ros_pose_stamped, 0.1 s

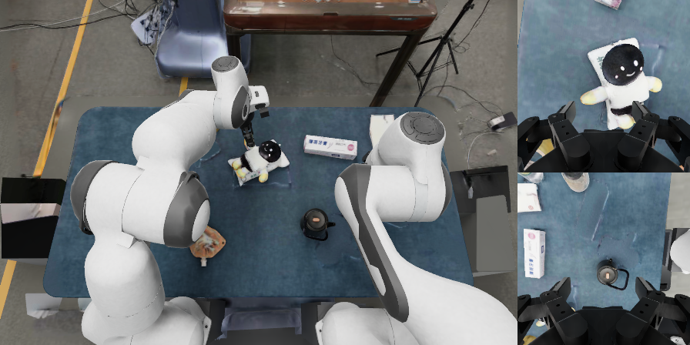R 329 -250 322, 1 -1 -100, -100 -1 -1, 85. L 586 62 136, -6 -15 -99, -97 -24 10, 75. Camera 51 4 1112, 38 2 -93, 3 -100 -1
right_pose: {position: {x: 0.3287, y: -0.2495, z: 0.3220}, orientation: {x: 0.711, y: -0.704, z: 0.009, w: 0.001}}
right_gripper: {position: 0.0849}
left_pose: {position: {x: 0.5858, y: 0.0621, z: 0.1363}, orientation: {x: 0.786, y: -0.613, z: 0.022, w: 0.079}}
left_gripper: {position: 0.0750}

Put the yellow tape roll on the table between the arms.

left_pose: {position: {x: 0.6069, y: 0.1147, z: 0.1290}, orientation: {x: 0.709, y: -0.703, z: 0.020, w: 0.052}}
left_gripper: {position: 0.0629}
